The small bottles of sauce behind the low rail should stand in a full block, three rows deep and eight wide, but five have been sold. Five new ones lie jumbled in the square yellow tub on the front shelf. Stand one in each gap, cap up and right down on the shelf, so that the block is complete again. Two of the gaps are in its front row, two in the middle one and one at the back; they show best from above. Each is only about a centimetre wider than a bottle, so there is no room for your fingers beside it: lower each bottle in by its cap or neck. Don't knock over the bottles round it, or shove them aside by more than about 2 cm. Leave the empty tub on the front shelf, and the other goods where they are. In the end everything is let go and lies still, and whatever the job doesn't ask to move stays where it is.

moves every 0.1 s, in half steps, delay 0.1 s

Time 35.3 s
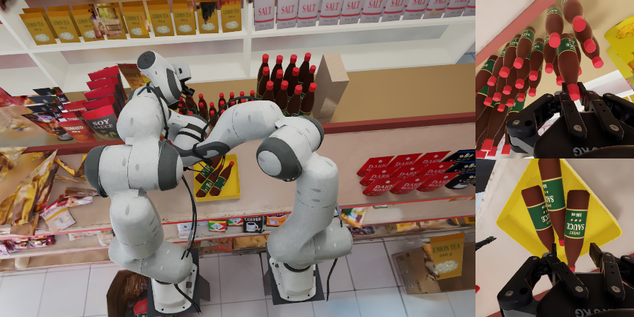C562 R462781393532595500429524566055e533659343 L443743458521590538413500550019e438650321

hold
hold
hold
hold
hold
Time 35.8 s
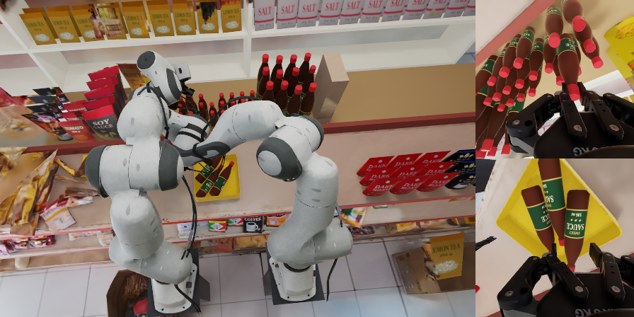C562 R462781393532595500429524566055e533659342 L443743458521590538413500550019e438650321

hold
R510512508510498508500 L500516500
R519524516517498516500 L500532500
R532532517522498520500 L499556502
R529528518522498520500 L501564503
R516518513516498513500 L501544503
R510522506507500505500 L501534503
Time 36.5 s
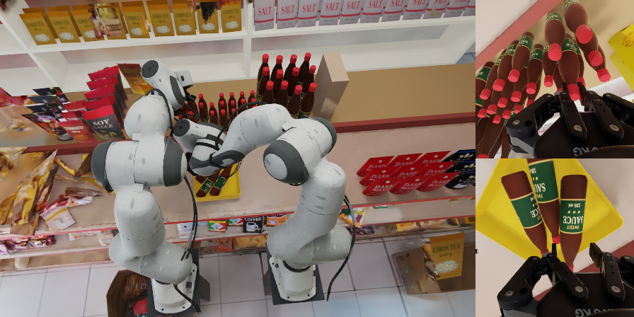C562 R467787397518597515426504567055e537655338 L443755458521591537413500550019e440652325

R500524504504500501500 L502530501
R500530506 L499542502
R502526505 L499534504
R500510504 L502512501
R497508503 L500506500
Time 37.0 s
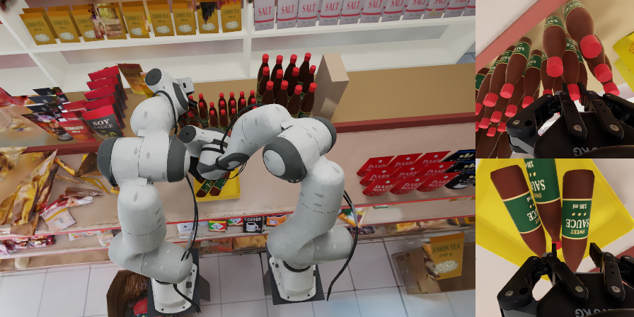C562 R468793398516597517425501567055e538656340 L443763458521590537413500550019e441655329

R499512502 L500510500
R501518503 L500514500502500501490
R499516504 L500512500
R499514504 L500510500
R499514504 L500510500
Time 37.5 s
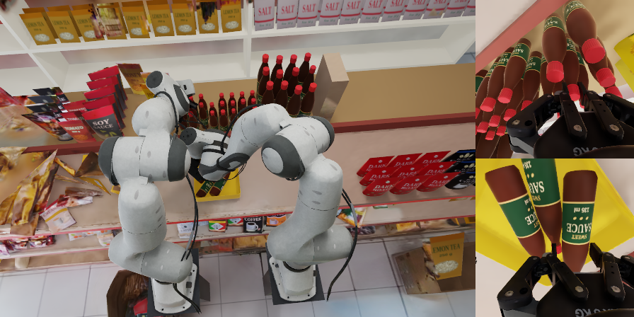C562 R468796397516597517425501567055e537658342 L443766458521590538413499550019e441656330

R500512504 L499508502
R499506504 L502504501
hold
hold
hold
